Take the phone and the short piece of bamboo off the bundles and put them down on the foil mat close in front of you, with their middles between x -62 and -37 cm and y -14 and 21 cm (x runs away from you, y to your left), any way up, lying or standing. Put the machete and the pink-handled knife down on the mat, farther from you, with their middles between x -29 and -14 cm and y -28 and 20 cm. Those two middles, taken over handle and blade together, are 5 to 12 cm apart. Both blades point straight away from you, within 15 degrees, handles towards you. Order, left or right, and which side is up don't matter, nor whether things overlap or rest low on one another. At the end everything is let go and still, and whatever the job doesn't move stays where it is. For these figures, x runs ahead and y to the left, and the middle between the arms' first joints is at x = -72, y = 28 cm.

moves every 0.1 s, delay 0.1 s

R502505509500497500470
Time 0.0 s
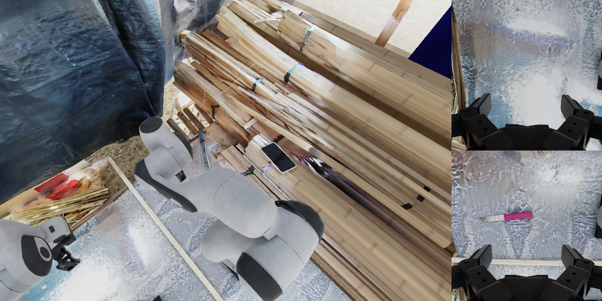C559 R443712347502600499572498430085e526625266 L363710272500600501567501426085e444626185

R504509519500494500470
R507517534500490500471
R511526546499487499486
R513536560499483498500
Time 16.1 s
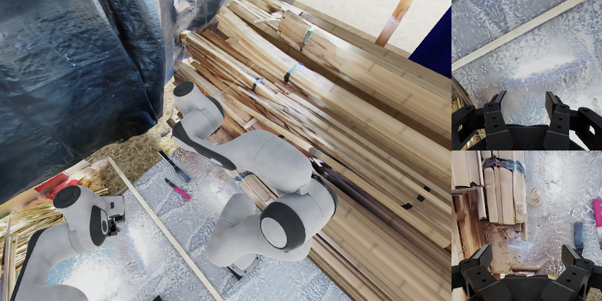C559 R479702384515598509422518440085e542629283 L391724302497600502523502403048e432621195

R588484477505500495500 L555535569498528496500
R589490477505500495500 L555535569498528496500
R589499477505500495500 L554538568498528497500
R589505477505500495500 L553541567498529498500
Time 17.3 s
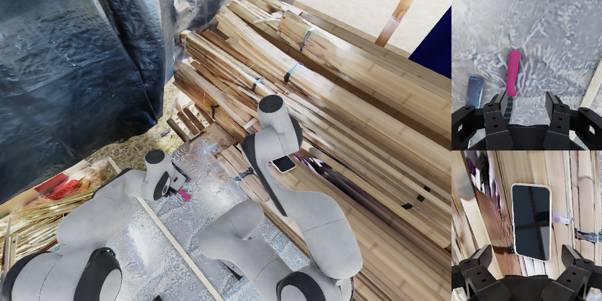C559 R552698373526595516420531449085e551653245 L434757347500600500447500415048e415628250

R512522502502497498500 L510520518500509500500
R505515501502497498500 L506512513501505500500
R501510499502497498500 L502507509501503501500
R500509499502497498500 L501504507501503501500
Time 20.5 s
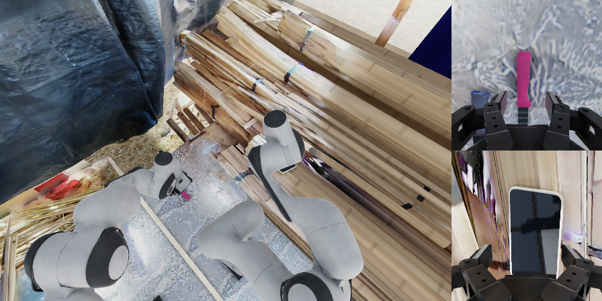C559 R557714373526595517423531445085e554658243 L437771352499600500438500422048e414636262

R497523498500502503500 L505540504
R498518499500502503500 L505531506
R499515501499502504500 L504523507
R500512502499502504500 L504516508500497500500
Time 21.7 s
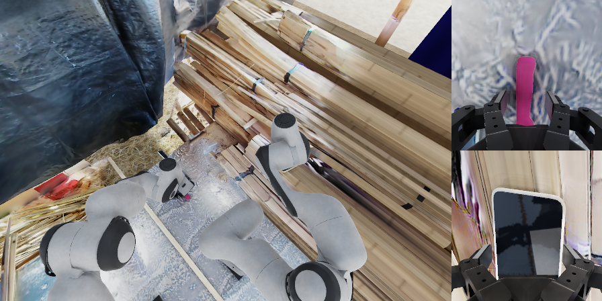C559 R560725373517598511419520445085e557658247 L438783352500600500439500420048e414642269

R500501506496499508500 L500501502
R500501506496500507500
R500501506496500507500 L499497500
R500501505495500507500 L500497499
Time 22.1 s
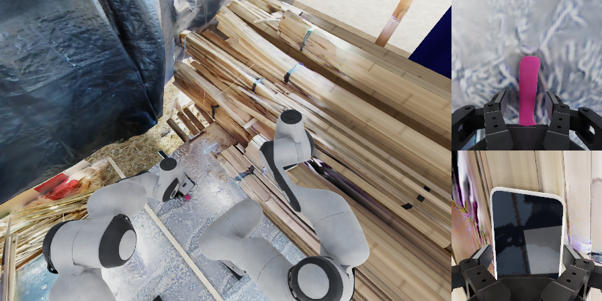C559 R561725374512599508418514444085e559657250 L438784353500600499440500420048e414644270

R500501505495500507500 L500498498
R499501504495500507500 L500498498
R498502503496500507500 L500498498
R497502502496500507500 L500498498
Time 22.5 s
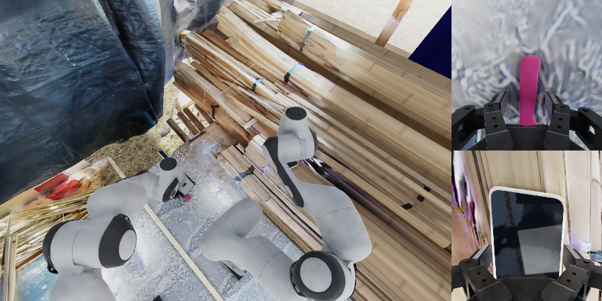C559 R561725375507600504418508444085e560656252 L438784353500600500440500420048e414644270

R496502502497500506500 L500498498
R496501502497500506500 L500498498
R496501502497500505500 L499498498
R496501502498500504500 L499498498
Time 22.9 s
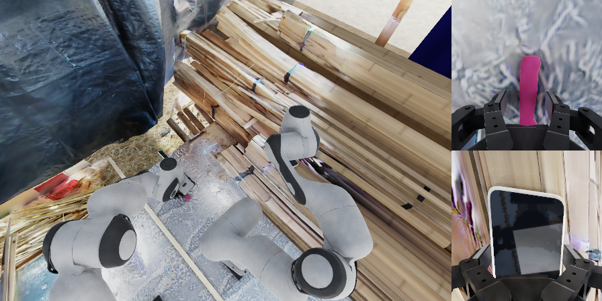C559 R561726375503600502417504444085e561656254 L438784353500600500440500420048e414644270

R496500502498500504500 L499498498
R496500502498500503500 L499498498
R496500502499499503500 L499498498
R496500501 L499499498
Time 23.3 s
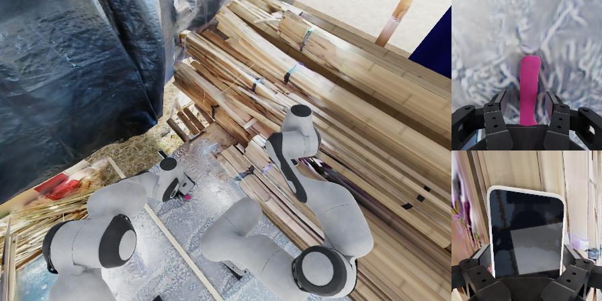C559 R561726375501600501417501444085e561656255 L438784353500600500440500420048e414644270

R497500500 L500499498
R498500499
hold
hold
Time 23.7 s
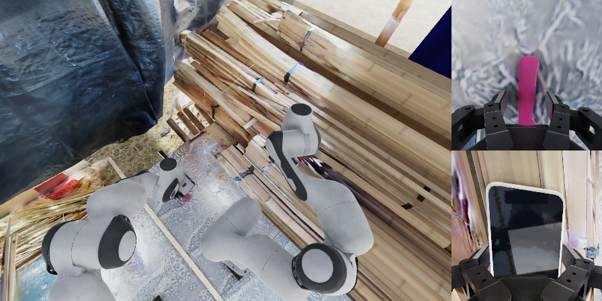C559 R560726375500600500418500443085e561655256 L438784353500600500440500420048e414643270

hold
hold
R499500499500500500460 L500501500500500500460
R499500499500500500460 L500501500500500500460
R499500499500500500460 L500500500500500500460
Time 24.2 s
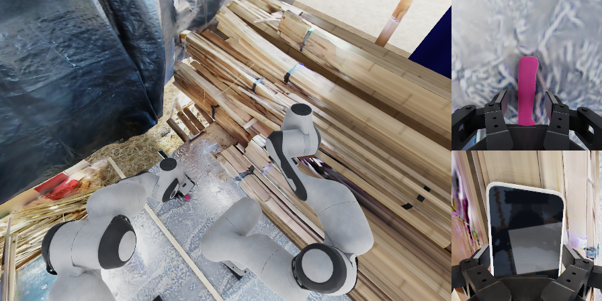C559 R560726375500600500418500443083e561655256 L438784353500600500440500420039e414643270

R499501499500500500460 L500500501500500500468
R499500499500500500460 L500501500500500500476
R499500499500500500460 L500501500500500500476
L500501500500500500476
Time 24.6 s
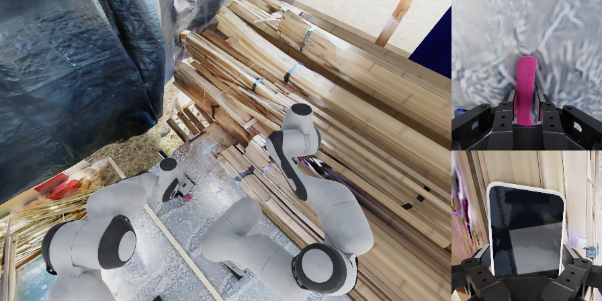C559 R560726375500600500418499443082e561655256 L438784353500600500440500420024e414643270

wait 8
R499489499 L500491501
R499478499 L500481501
R491465498 L495467505500502500490
R484455498500499499490 L491455508500504500490
R463464497500498498490 L476457519499506499490
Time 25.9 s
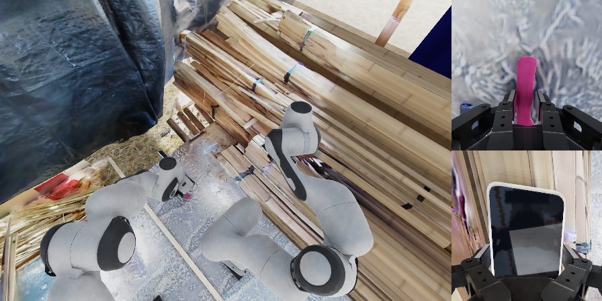C559 R557721375498600500418498443082e560654255 L437780354499600501439500420024e414642268

R446476496500498498490 L462463530498507499490
R429492493500499498490 L452477539498507498490
R419503491499499498490 L450489545497507496490
R415507491 L458505543497507495490
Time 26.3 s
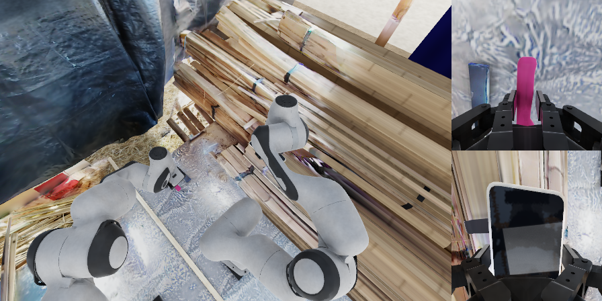C559 R540714373498600499421498439082e558651255 L425769362496600503435499424024e410640265

R413507494501499498490 L466518541496507495490
R414509497 L482530531496507495490
R415512499502499498490 L493536523496506495490
R419523501502499498490 L501534515497505496490
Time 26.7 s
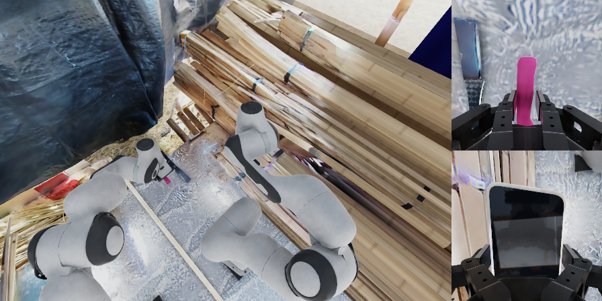C559 R512718368498600499422498437082e556648258 L412772371497600502431499428024e405645270

R423532501501498498490 L504529511498504496490
R431547502 L503522509499503497490
R438557503500498498490 L502517509500503498490
R450568506 L501512509
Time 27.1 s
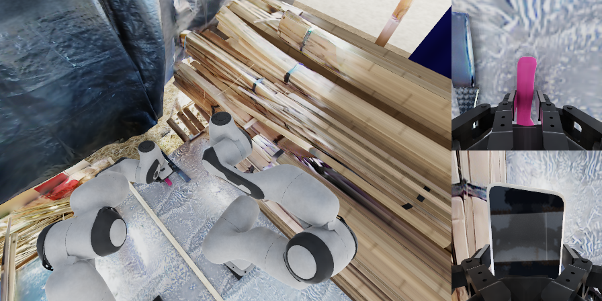C559 R488729366498600500424498434082e554641269 L413780372499600500429499429024e403651275

R461576508501498497490 L500509509
R473580511501498496490 L500506509
R481583513502498495490e411456590 L500504509
R489578515503497494490e395465588 L500504509500502500520
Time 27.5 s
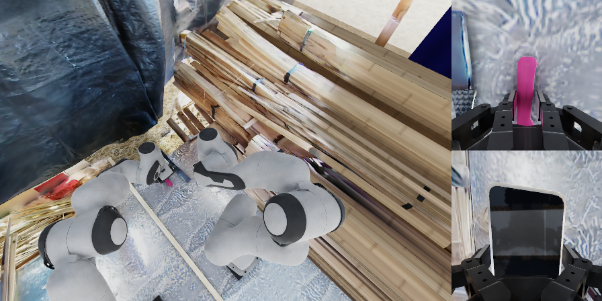C559 R475752364494600497426494434082e540628287 L413782372500600500429500429024e403652276

R493572517504496493490 L501503509500502500520
R497557516505496493490 L501493507500502499520
R500535518506495493490e384493528 L501493505499502499513
R500519520507495493490e426498514 L500494501
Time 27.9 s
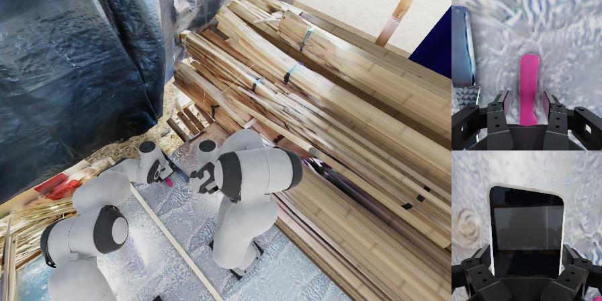C559 R473774363494600494425492435082e514621308 L413782374500600501428501431043e403653276

R499519518507494494490e484510534 L501486498
R495520513504496497490 L500471494
R490526508501497500490e534520555 L499456491
R488532502e537523562 L495438482
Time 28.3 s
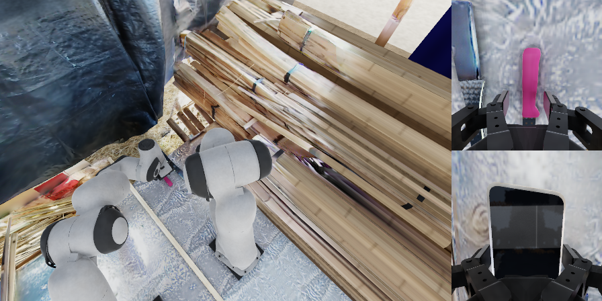C559 R476777368502600502427503432082e499621312 L412779376499600502427500431043e404652275

R485538495497498503490e536527567 L490425472498499498500
R485540490495499504490e531527565 L481424453498499498540
R486539487494499503490e524526559 L474430436498499498540
R487532488493499503490 L467446419497499498540
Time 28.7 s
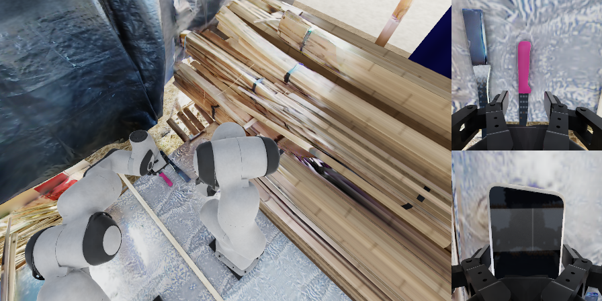C559 R476780370502600505427505432082e504623318 L408760374498600502427500432050e404643267

R487523493494498502490 L464460408497498498529
R487515497496498502514 L463472402497498498517
R489510499498497501500 L463479401498498498506
R491498498498497500500 L464481404
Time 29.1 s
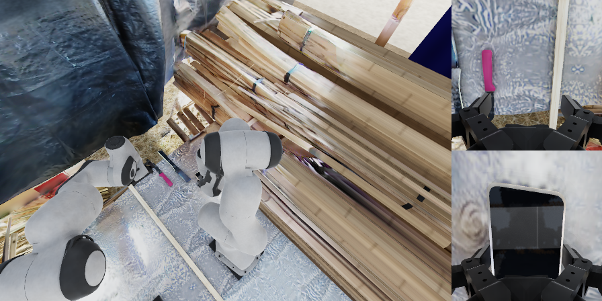C559 R475784368500600501426501433082e507626325 L395748355499600500427499432085e405629250

R491488497498497500500 L465482405
R492470497498492500500 L465481407
R498455496499486498500 L464481408
R507436494500478496500e390482361 L467482414
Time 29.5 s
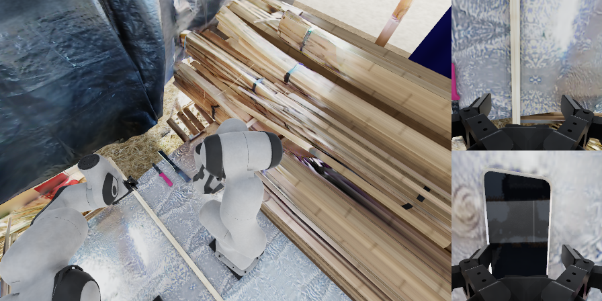C559 R469781371496600500427497432085e506625322 L382743332500600499427499432085e411621233

R511420491501471494500e382493334 L470484419
R509400493502462495500e386505318 L477486428
R501379497504455497500e398516312 L482489436
R496364509505448501500e418523326 L490492447
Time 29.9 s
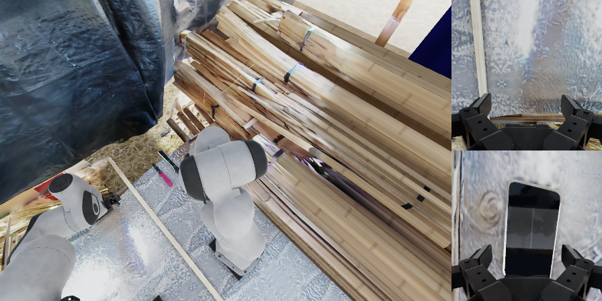C559 R476772371501600495434497425085e493621306 L369738312498600500427499432085e418618220

R492354521506443505500e441527351 L495494455500498497500
R499359533506441506467e466523395 L502497467500498497500
R513375540504443506467e487513443 L506499476500498497500
R531405547501449505468 L509501482500498497500
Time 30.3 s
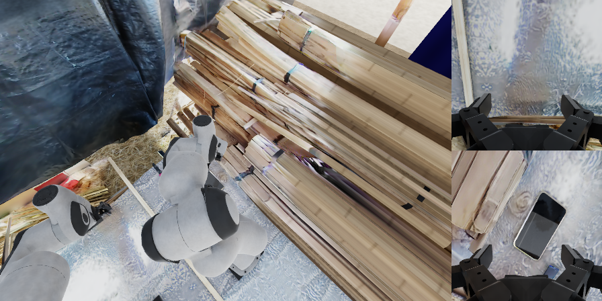C559 R478740379503600499474500404077e477623275 L364736303498600500427498432085e422618214

R546437552498457503483 L510502485500499497500
R556468557495463501500 L510502485500499497500
R559485561493466501500 L508501486
R557495565492467502500e546480588 L505499490
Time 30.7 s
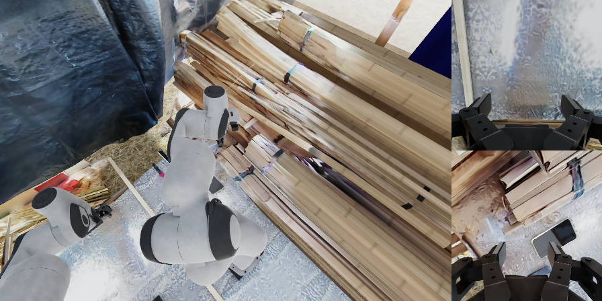C559 R492714394503600507518506402052e478623274 L366736301500600500427500431085e423618213

R556497568492467502500e552485589 L503498494
R554503567492468502500 L501498499
R551508564493470502500
R542516555494473502500 L500501503
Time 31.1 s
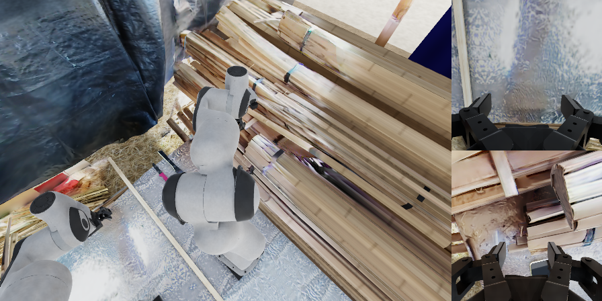C559 R510711412502600505548503412052e489619294 L367736299500600500428500431085e425618210

R536522548494476502500 L500502502
R527523537495481502500 L499502502
R522521529496485501500 L499502502
R513516519497490501500 L499502502
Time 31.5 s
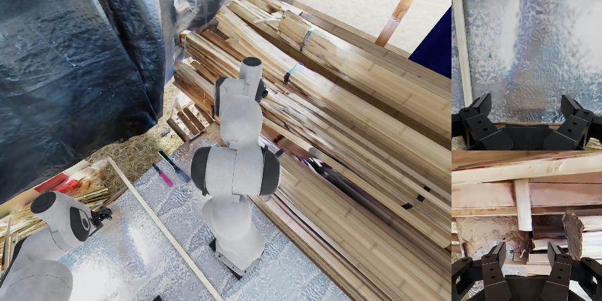C559 R522715425500600503566502425052e503620308 L367736299500600500428500431085e425618210

R507511511497493500500 L499502502
R503508506497495500500 L499502502
R502507503497496499500 L499502502
R502507502497496499500 L499502502
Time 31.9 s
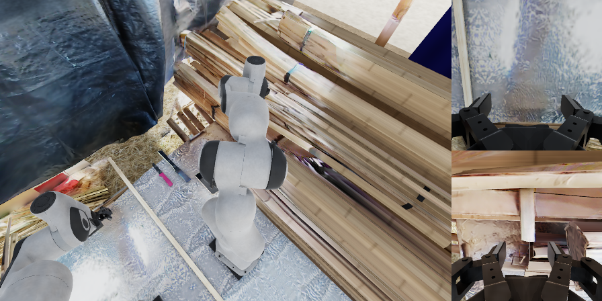C559 R524716428499600502569502428052e507621313 L367736299500600500428500431085e425618210

R501508501497497499500 L499502502
R500508501497497500500 L499501502
R499506502 L499501502
R499504502 L499500503
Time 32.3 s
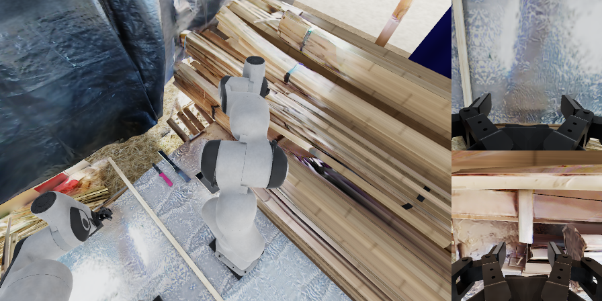C559 R525717428500600501571500429052e508621313 L367736299500600500428500431085e425618210

R499501502 L498499503
L499499502
R499498499
R499498499
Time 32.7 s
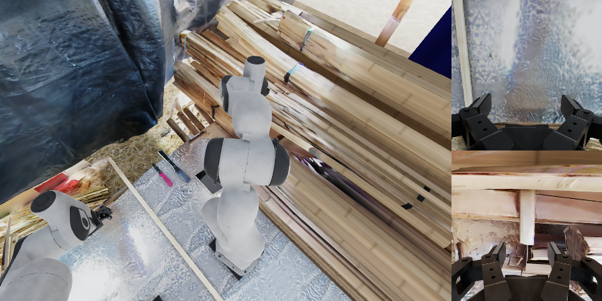C559 R525718429500600499572500430052e509622315 L367736299500600500427500431085e424618211

R500499498
R500499498
R501499498
R501499498
R501499498
R501499498
R501499498
R501499498
R501499498
R501499498
R501499498
R501499498
R501507497
R500515497
R500526496
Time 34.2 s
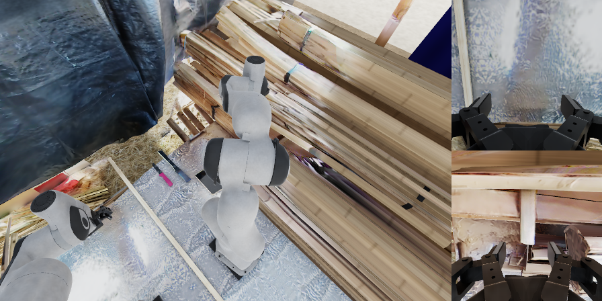C559 R524718429500600499572500430052e509622315 L367736299500600500427500431085e424618211

R499536498
R499541500
R498544502
R497541505
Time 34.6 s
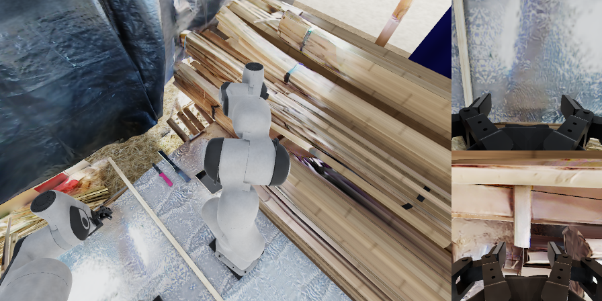C559 R525726427501600499572498431052e509622316 L367736299500600500427500431085e424618211

R497537507
R496530508
R496524509
R496517509
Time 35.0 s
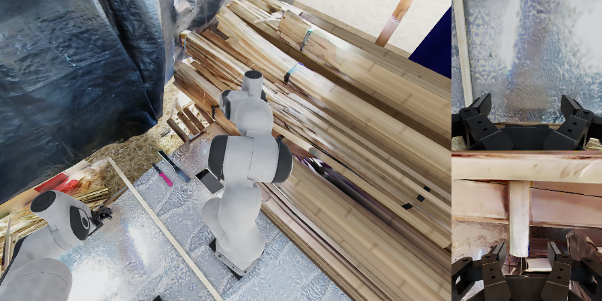C559 R525734426501600499572498431052e512623318 L367736299500600500427500431085e424618211

R496513509
R496510508
R497510508
R497510508
R497510508
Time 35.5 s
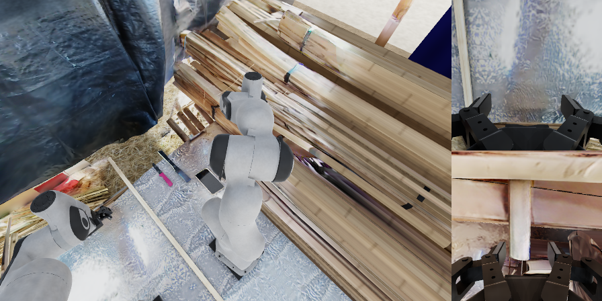C559 R525735426501600499572498431052e512624319 L367736299500600500428500431085e424618211

R497509507
R498507505
R499504503
R500500502
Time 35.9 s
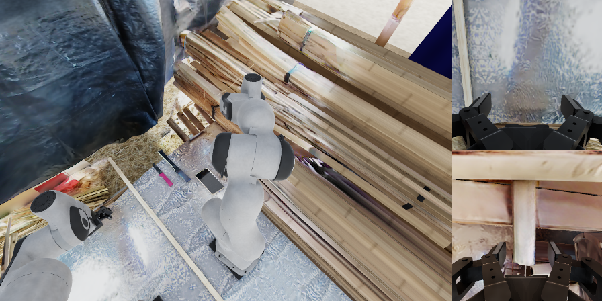C559 R524738428500600500572500430052e514624320 L367736299500600500428500431085e424618211

R501497502
R501496502
R500496501
R500497500
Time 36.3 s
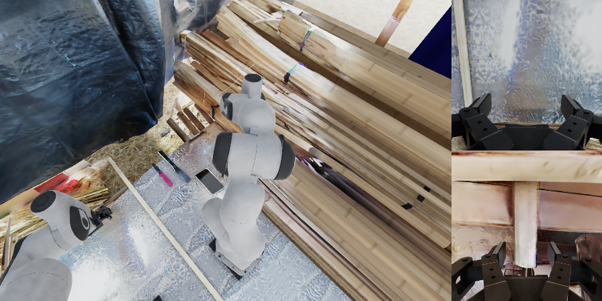C559 R524738428500600500571500430052e514625321 L367736299500600500428500431085e424618211

R500498499
R500499498
R500499498
R500499498
R500499498
R500499498
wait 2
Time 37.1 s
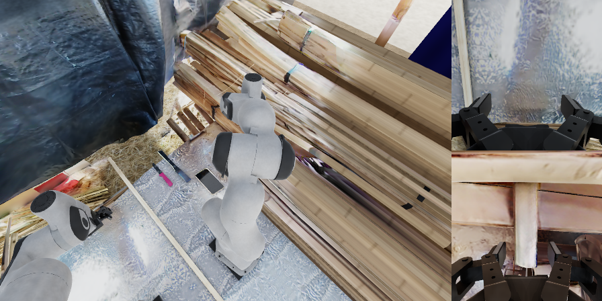C559 R524738428500600500571500430052e514625321 L367736299500600500428500431085e424618211

hold
R500499499500500500460
R500499499500500500460
R500499499500500500460
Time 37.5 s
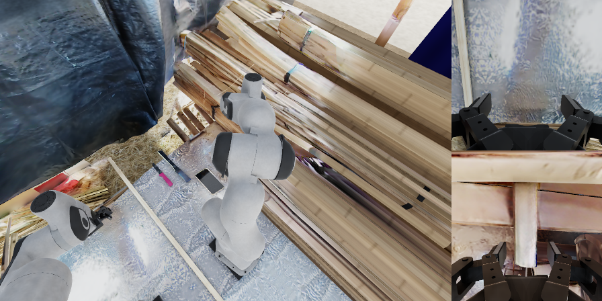C559 R524738428500600500571500430044e514625321 L367736299500600500428500431085e424618211

R500499500500500500464
R500499499500500500476
R500500499500500500475
R500500500500500500475
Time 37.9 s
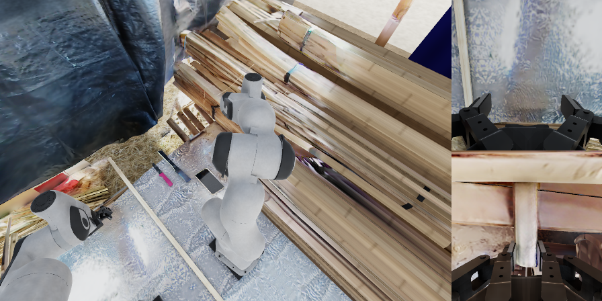C559 R524738428500600499571500430025e514624320 L367736299500600500428500431085e424618211

R500500500
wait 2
R500500500
hold
R500500500
R500500500
hold
R493498492
R485497485
R475494475
R467492465
R462487457
R461482452
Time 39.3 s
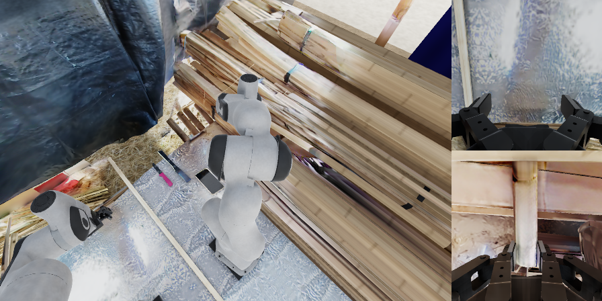C559 R518737424499600499572500431025e510623317 L367736299500600500428500431085e425618211

R457479445
R454477440
R449481434502510498490e423499424
R447486430502520497490e419507418
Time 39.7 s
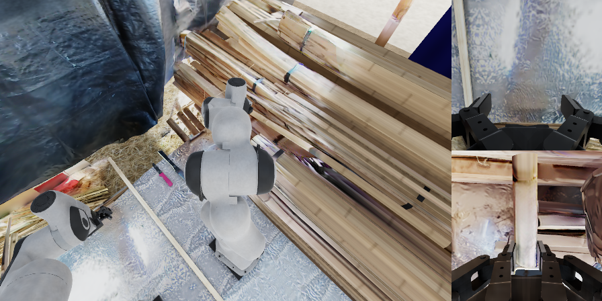C559 R503731411498600498570500429025e496620304 L367736299500600500428500431085e425618211

R447495428502529494490
R451502428502535493490
R452507430502537493490
R452510432503537494490
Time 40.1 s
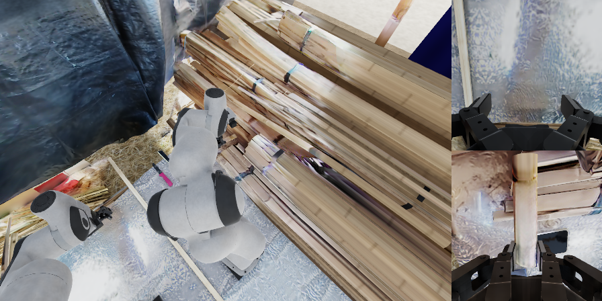C559 R483729392499600496549497413025e478622283 L367736299500600500428500431085e425618211

R452515435503538494490e453544418
R452520438504539494490e460548422
R456530442504540493490
R460538446504542493490
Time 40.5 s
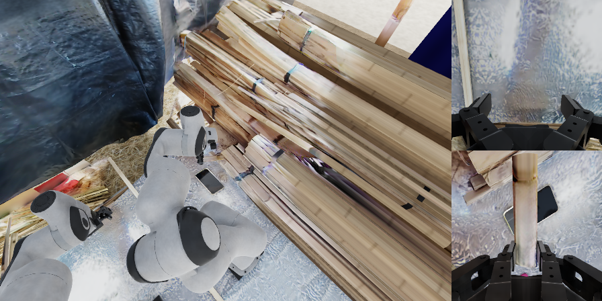C559 R464734372502600494513494401025e467631264 L367736299500600500428500431085e425618211

R466550452504542494490
R470558458504542495490
R477565468504541495490
R482568477504539496490
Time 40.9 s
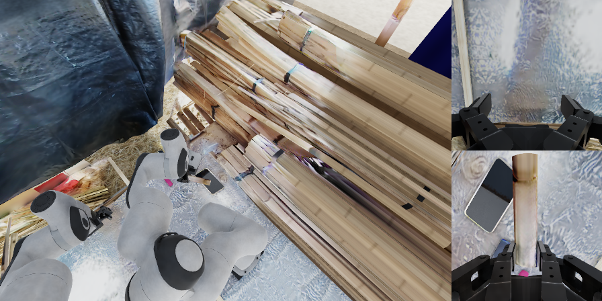C559 R450748356506599492470494405025e461640251 L367736299500600500428500431085e425618211

R491565488504534497490
R497562496503531498490e466515520
R502553503502526499490e466512526
R503545507502522500490
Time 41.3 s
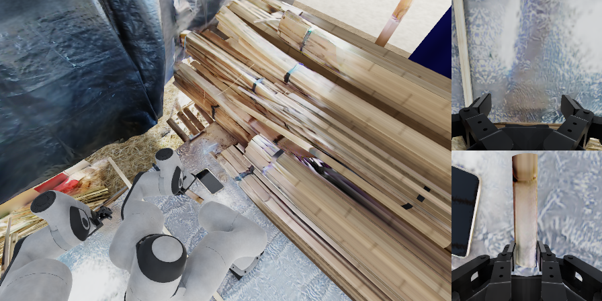C559 R445768348509599492441499419025e455645252 L367736299500600500428500431085e425618211

R500534510502515501490
R496527510502510502490
R495522509502506502490
R495519509502504502490
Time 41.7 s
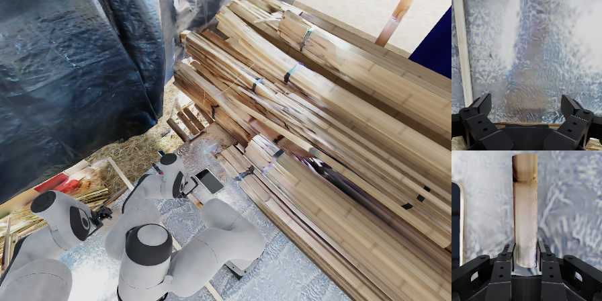C559 R447778348509599491430500428025e447648257 L367736299500600500428500431085e425618211

R497515508502503502490
R498511508502502502490
R499507509503502502490
R499505509503501502490
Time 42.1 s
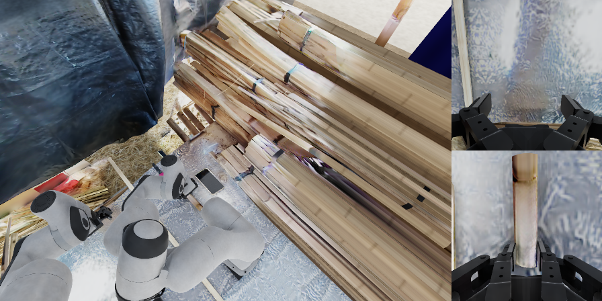C559 R446782348509599490429500430025e445650260 L367736299500600500428500431085e425618211

R499504509503501502521
R499504509503501502521
R499503509503501502521
R500503508502500501515
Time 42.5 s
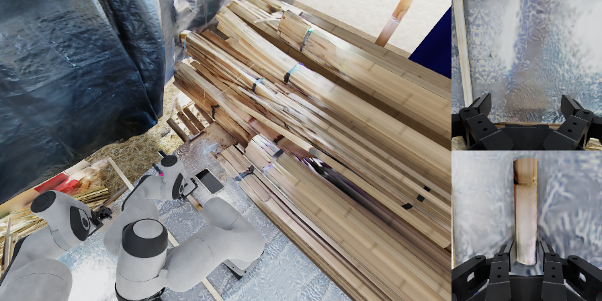C559 R446783349508599491428500431037e444650260 L367736299500600500428500431085e425618211

R501502505
R500501503
hold
hold
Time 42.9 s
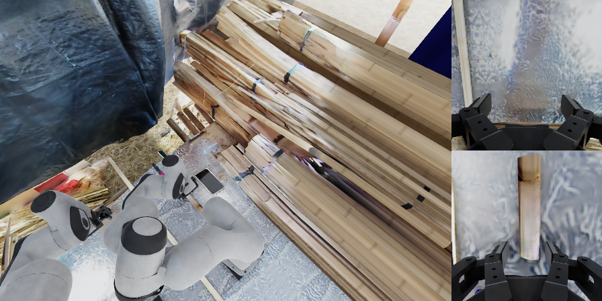C559 R446783350507599492428500431046e444650261 L367736299500600500428500431085e425618211

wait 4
R501490500
R501481500
R501465500500500500539
R503454496499500499539
R506444492498501498538
